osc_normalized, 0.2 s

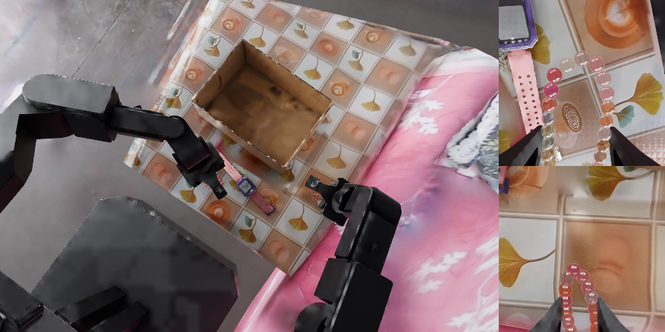R 515 -335 80, -2 30 -95, 100 6 0, 24. L 405 -35 83, -4 -13 -99, -93 36 -1, 49. Camera 344 -215 947, 16 11 -98, 55 -84 -1

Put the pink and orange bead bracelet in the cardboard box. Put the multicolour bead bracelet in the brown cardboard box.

[-0.007, 0.007, -0.008, -0.005, 0.006, 0.014, 0.67, -0.007, 0.001, -0.001, 0.000, 0.000, 0.000, 0.24]
